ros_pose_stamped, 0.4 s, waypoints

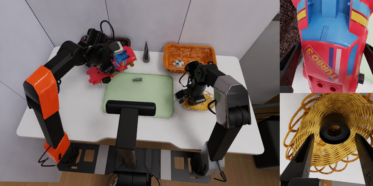R 295 -281 51, 6 -12 -99, 94 35 1, 57. L 378 124 201, 51 -32 -80, -79 -53 -30, 90. Camera -109 -34 799, 49 3 -87, 8 -100 1
right_pose: {position: {x: 0.2945, y: -0.2814, z: 0.0508}, orientation: {x: 0.568, y: 0.820, z: -0.033, w: 0.059}}
right_gripper: {position: 0.0575}
left_pose: {position: {x: 0.3777, y: 0.1244, z: 0.2009}, orientation: {x: 0.815, y: -0.484, z: 0.319, w: 0.007}}
left_gripper: {position: 0.0900}

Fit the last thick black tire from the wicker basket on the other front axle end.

right_pose: {position: {x: 0.2944, y: -0.2817, z: 0.0461}, orientation: {x: 0.567, y: 0.821, z: -0.034, w: 0.058}}
right_gripper: {position: 0.0301}
left_pose: {position: {x: 0.3777, y: 0.1244, z: 0.2009}, orientation: {x: 0.815, y: -0.483, z: 0.319, w: 0.008}}
left_gripper: {position: 0.0499}
